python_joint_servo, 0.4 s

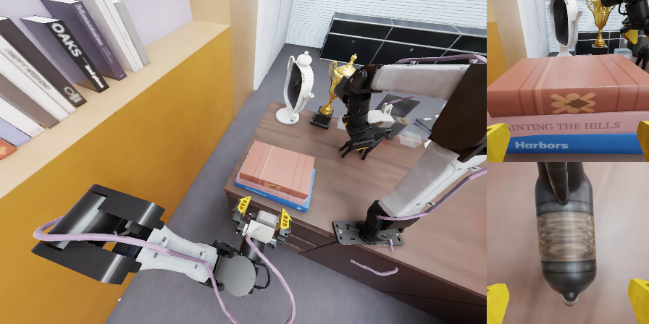R joints 8 106 82 -72 27 101, 324 -434 103, -4 -46 -89, -100 5 2, 85. L joints -106 133 66 71 -85 6, 40 -67 115, 94 -35 1, -35 -94 -1, 91. Camera -107 -6 545, 57 0 -82, 2 -100 1
right.servo_j([0.132, 1.843, 1.432, -1.265, 0.471, 1.768])
right.gripper.move(0.085)
left.servo_j([-1.842, 2.316, 1.159, 1.244, -1.491, 0.102])
left.gripper.move(0.091)

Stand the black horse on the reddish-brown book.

right.servo_j([0.078, 1.834, 1.315, -1.121, 0.515, 1.690])
right.gripper.move(0.086)
